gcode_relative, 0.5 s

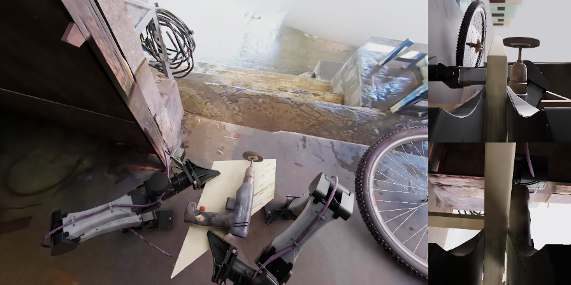R -96 37 289, 55 83 -2, -2 4 100, 21. L 101 9 294, 47 -88 -1, 0 -1 100, 20. Camera -126 15 929, 48 -1 -88, -6 -100 -2

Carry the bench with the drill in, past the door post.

T1 G91 G1 X-49.3 Y17.4 Z-0.1 A-0.2 B0.5 C2.0 S0.0
T2 G91 G1 X-42.5 Y26.1 Z-7.0 A-0.2 B1.7 C1.5 S0.0
